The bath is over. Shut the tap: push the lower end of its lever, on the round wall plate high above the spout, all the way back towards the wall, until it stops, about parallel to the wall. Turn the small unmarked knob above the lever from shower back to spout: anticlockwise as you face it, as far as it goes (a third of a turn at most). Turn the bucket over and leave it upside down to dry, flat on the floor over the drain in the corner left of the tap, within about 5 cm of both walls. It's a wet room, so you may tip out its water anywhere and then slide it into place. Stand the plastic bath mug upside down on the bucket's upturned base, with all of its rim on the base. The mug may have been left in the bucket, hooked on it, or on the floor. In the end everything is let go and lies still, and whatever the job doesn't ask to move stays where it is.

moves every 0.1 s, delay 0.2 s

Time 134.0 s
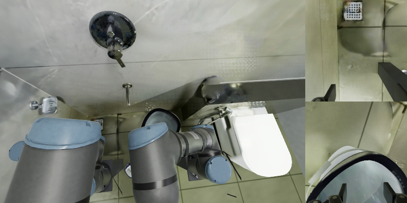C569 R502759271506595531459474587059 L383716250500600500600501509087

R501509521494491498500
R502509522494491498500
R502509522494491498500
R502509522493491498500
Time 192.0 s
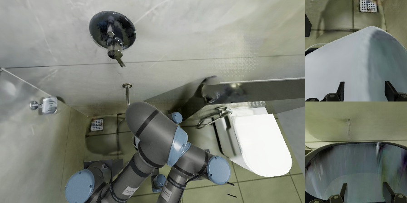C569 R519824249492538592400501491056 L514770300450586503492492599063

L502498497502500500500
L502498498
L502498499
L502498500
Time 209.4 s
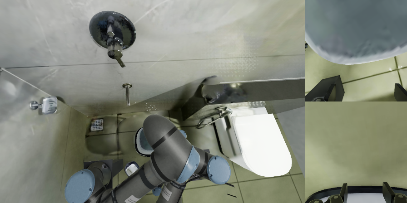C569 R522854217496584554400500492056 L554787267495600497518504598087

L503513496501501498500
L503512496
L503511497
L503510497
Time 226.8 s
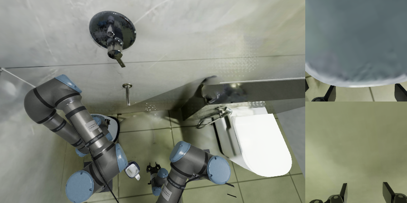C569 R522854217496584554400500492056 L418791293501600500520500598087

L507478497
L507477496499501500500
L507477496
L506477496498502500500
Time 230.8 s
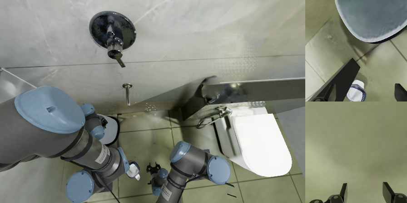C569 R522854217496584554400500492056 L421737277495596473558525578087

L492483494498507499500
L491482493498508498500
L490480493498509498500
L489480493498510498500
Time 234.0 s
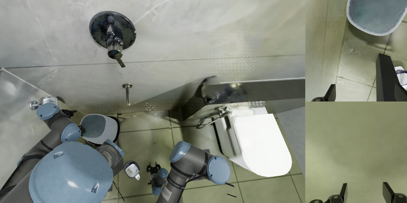C569 R522854217496584554400500492056 L392708266492596474595516528087

L489501487505507497500
L491504486506507497500
L492507484507506497500
L492509483507506497500
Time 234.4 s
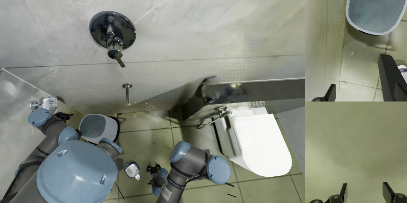C569 R522854217496584554400500492056 L388708263493597478597512522087

L492509483507506497500
L493509484507506497500
L494508486506505497500
L495507488506504497500
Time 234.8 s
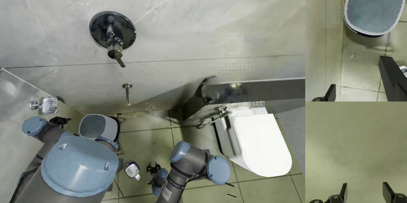C569 R522854217496584554400500492056 L386710259494599484598509517087

L496507489505503497500
L497507490505503498500
L498507490505503498500
L498507491505502498500
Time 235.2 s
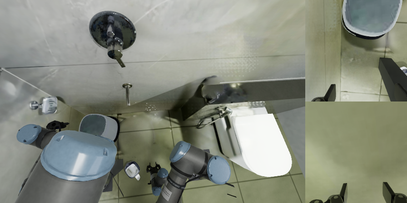C569 R522854217496584554400500492056 L385711256496599489599506514087

L498506492504502498500
L498506493504502498500
L498505493503502499500
L499505494503502499500
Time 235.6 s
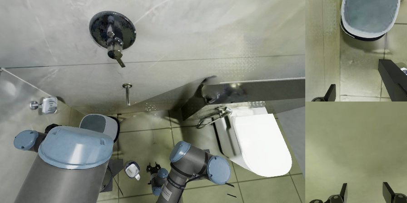C569 R522854217496584554400500492056 L384713254497600493599504512087

L499504495503501499500
L499504495
L499503496502501499500
L499503496
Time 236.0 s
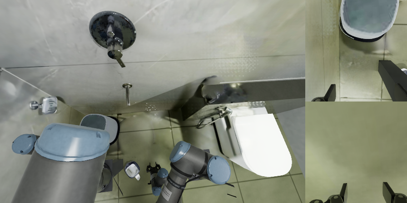C569 R522854217496584554400500492056 L384714252498600495599503511087

L500503497502501499500
L500503497
L500503497
L500503497502501499500
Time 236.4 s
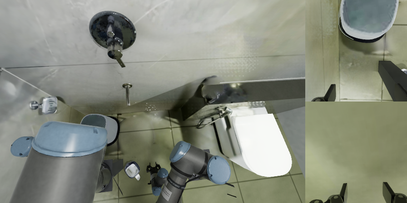C569 R522854217496584554400500492056 L383714252499600497599502510087

L500503497
L500503497
L499502497502501499500
L499502497
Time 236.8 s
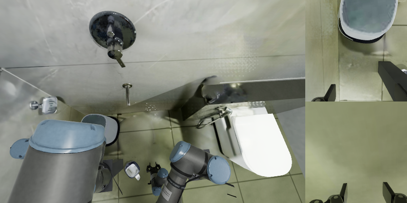C569 R522854217496584554400500492056 L383715251499600498600501510087

L499502497
L500502498
L501502499
hold
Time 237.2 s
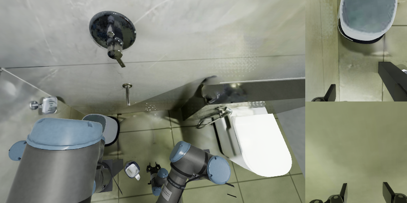C569 R522854217496584554400500492056 L383715250499600499600501509087

hold
hold
R498495497501504506508
R496491493501509511508
R495490493501509513508
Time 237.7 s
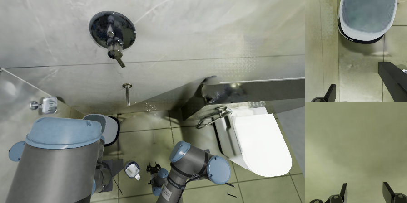C569 R522854217496584554400500492056 L383716250499600499600501509087

R493487490501512516508
R492485488502514518500
R493486489502512516500
R493485488502514518500
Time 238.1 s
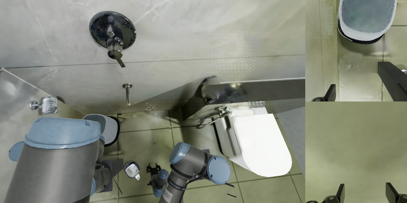C569 R521852215491583556401488501064 L383716250500600499600500509087

R492484488502514520500
R493486490501513517500
R492485489501514519500
R492485488501515520500
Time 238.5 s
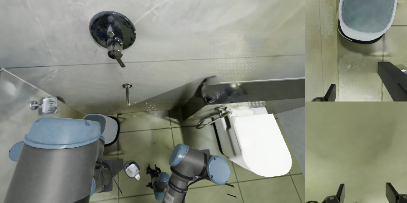C569 R519848213485580559404473512064 L383716250500600499600500509087

R493487489501512517500
R492486488500513519500
R492485487500514521500
R493488489500512517500
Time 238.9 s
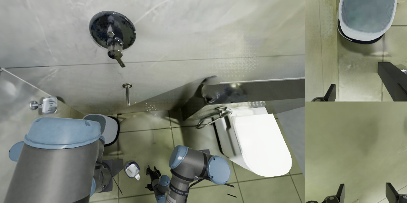C569 R517845210480576561411459522064 L383716250500600499600500509087

R492487488499513520500
R492487487499514521500
R493489489499511517500
R492489487498513519500
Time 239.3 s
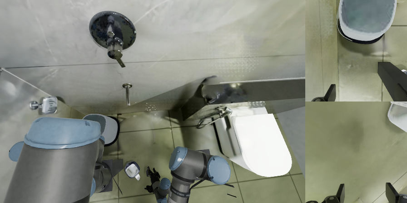C569 R515842208475572564422446531064 L383716250500600499600500509087

R492488486498514521500
R490487484497515524500
R490486483496516527500
R489487482495516528500
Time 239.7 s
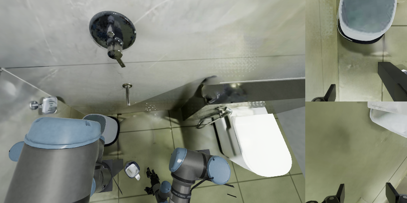C569 R514839206471569566434436538064 L383716250500600499600500509087

R489487482495516529500
R489488482494516530500
R489488482494516530500
R489489482493516530500
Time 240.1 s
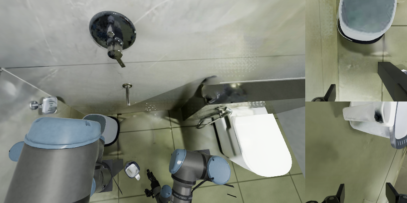C569 R511836202464563569459423549064 L383716250500600499600500509087

R489490481492515530500
R489491481492515530500
R489491481492514530500
R489492481491513530500
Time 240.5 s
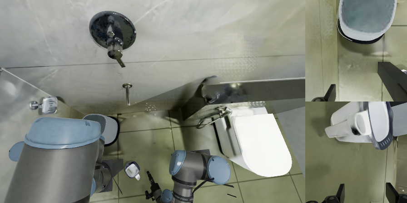C569 R508833198458557571487419557064 L383716250500600499600500509087

R489493481491513530500
R489494481490512530500
R489495482490512531500
R489496482489511531500
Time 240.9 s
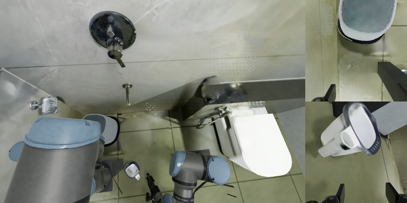C569 R506831194453550572513423562064 L383716250500600499600500509087

R489496483489511531500
R489498484489511530500
R490498484489510530500
R492499487491508523500
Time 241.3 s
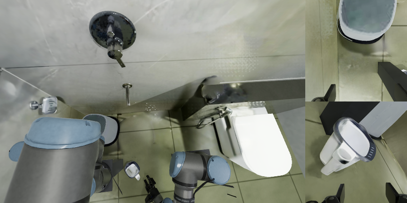C569 R503830189448544573538435566064 L383716250500600499600500509087

R493500488491507522500
R493501489491506520500
R494501490492505519500
R493501490492505518500
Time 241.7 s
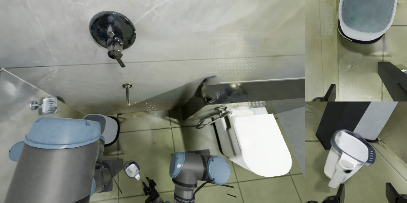C569 R501830186444538574555450567064 L383716250500600499600500509087

R494501491492505517500
R494501491492504516500
R495502492493504515500
R495502493494503514500
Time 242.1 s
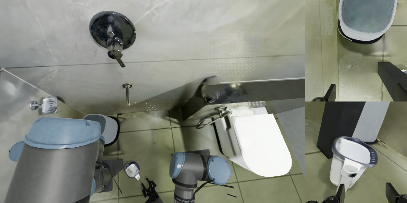C569 R500830184442534574564464567064 L383716250500600499600500509087

R495502494494503513500
R496501494495503512500
R496501495495503511500
R497501495495503510500
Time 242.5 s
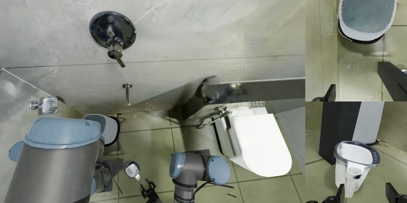C569 R498831182440531574570475567064 L383716250500600499600500509087

R497501496496502509500
R497501497497502507500
R497501497497501506500
R498501497497501506500
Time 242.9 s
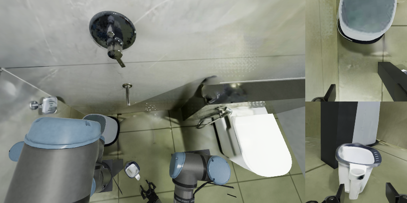C569 R498831181440529574573484566064 L383716250500600499600500509087

R498501497497501506500
R498501497497502506500
R498501497497502506500
R498501497497502506500
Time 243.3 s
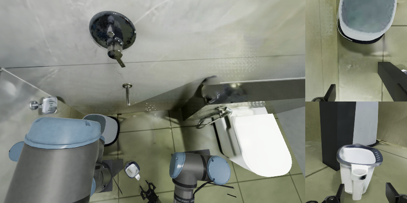C569 R497831180439528574574489566064 L383716250500600499600500509087

R497501497497502506500
R497501498497502506500
R497501498497501506500
R498501498498501506500
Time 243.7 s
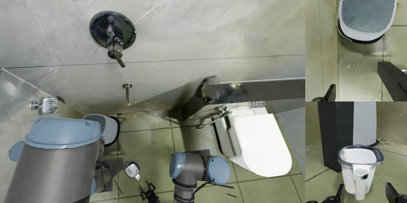C569 R497831179439527574576494565064 L383716250500600499600500509087

R498501499498501505500
R499501499499501503500
hold
hold
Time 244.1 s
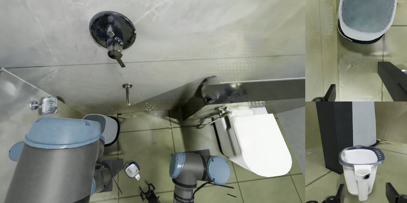C569 R496831178438526574577499564064 L383716250500600499600500509087

hold
hold
hold
R497503506
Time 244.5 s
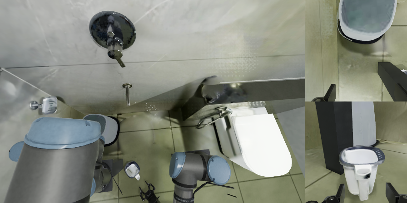C569 R496831178438525575577500564064 L383716250500600499600500509087

R493505510
R490508513
R488510515
R487511515
R488510515
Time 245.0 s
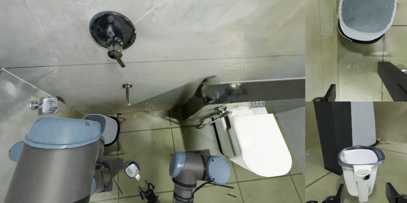C569 R495833181439525575577500564064 L383716250500600499600500509087

R488509514
R489508514
R489507513
R490506512
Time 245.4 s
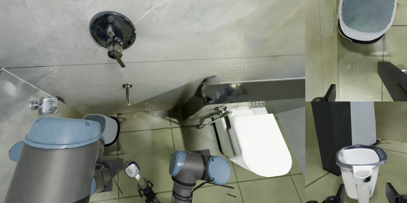C569 R492835184439525575577500564064 L383716250500600499600500509087

R491505510
R493504508
R493503507
R493503506
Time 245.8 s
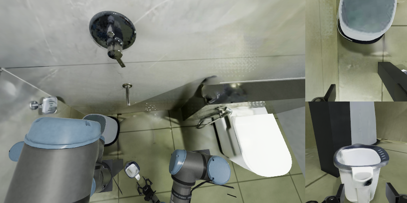C569 R490837187439525575577500564064 L383716250500600499600500509087

R494503506
R494502506
R494502506
R495502505
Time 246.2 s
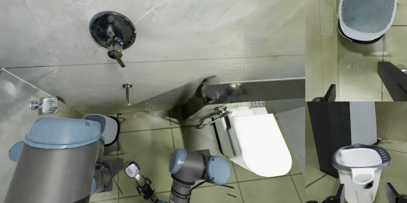C569 R488837189439525575577500564064 L383716250500600499600500509087

R495502505
R496501504
R496501504
R497501503
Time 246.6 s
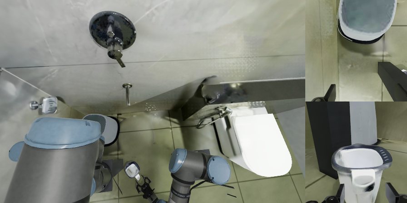C569 R487838190439525575577500564064 L383716250500600499600500509087

R497501503
R497501503
R497501503
R497501503
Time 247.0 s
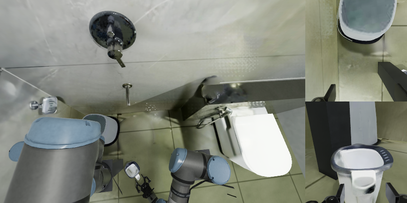C569 R486838191439525575577500564064 L383716250500600499600500509087

R497501503
R497501502
R497501502
R497501502
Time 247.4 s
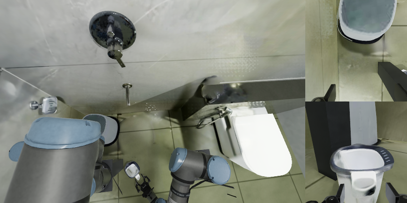C569 R486838192439525575577500564064 L383716250500600499600500509087

R497501502
R497501502
R498500502
hold
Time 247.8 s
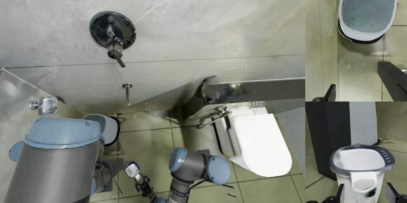C569 R485839193439525575577500564064 L383716250500600499600500509087

hold
hold
R500500500500500500460
R500500499500500500460
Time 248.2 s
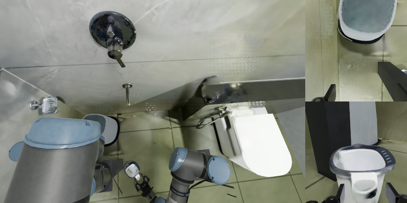C569 R485839193439525575577500564064 L383716250500600499600500509087

R500500499500500501460
hold
R500500499500500500460
R500500499500500500465
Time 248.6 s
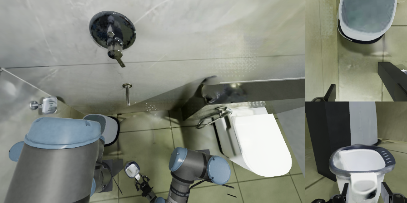C569 R485839193439525575577500564036 L383716250500600499600500509087

R500500499500500500474
R500500499500500500474
R500500499500500500474
hold
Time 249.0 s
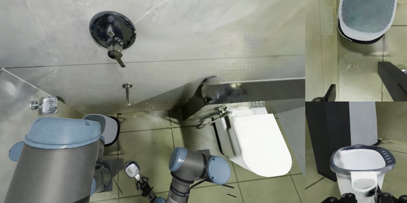C569 R485839193439525575577500563027 L383716250500600499600500509087

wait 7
R500494501499500500490
R500488501498500499490
R500482502
R499478501497500499490
R499477501496500498490
R499476502496500498490
R499475502496501498490
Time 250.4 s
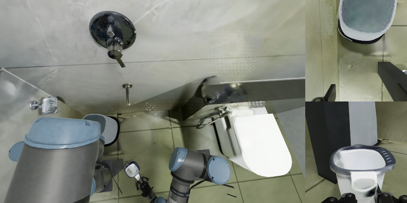C569 R485835193439527574577500564027 L383716250500600499600500509087

R500475502496501498490
R500478506494502500490
R500481511492504501490
R499484515490505501490
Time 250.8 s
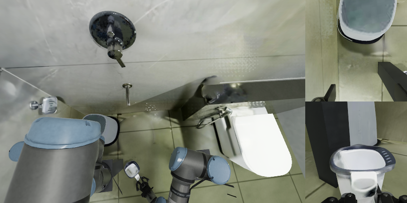C569 R485829194440531574578501563027 L383716250500600499600500509087

R499486518489506502490
R499487519489506502490
R499488520489507502490
R499489521488507502490
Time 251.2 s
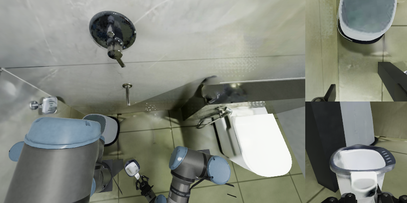C569 R485825198442536573580507559027 L383716250500600499600500509087

R499490521488508503490
R499490522487508503490
R499491519489507503490
R499491520489507503490
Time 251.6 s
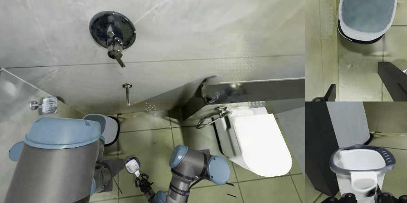C569 R485823203446542573583515553027 L383716250500600499600500509087

R499491520488507503490
R499491521488507503490
R499491522487507503490
R499492520489507502490
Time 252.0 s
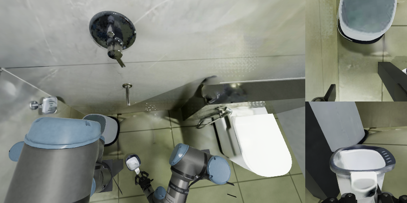C569 R485821208449547572586522547027 L383716250500600499600500509087

R499491520489507502490
R499491520489507502490
R499491521488507503490
R499491521488507503490
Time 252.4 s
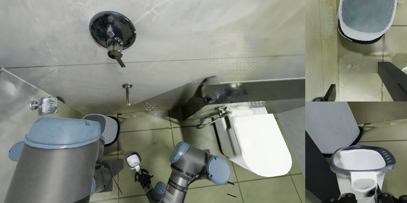C569 R485819213452553570588528539027 L383716250500600499600500509087

R499491519489507503490
R499491519489507503490
R499491520488507503490
R498491521488507503490
